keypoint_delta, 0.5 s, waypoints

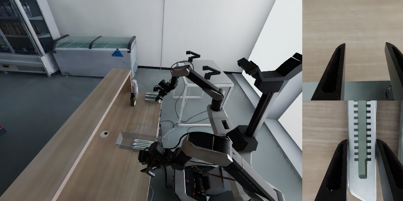R 50 830 1053, -64 77 5, 9 1 100, 22. L -42 728 340, -70 70 12, 17 0 99, 33. Camera 864, 0 62 78, 100 0 0

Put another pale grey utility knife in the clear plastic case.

R492451438498498526494498482 L501500500500500506498500497
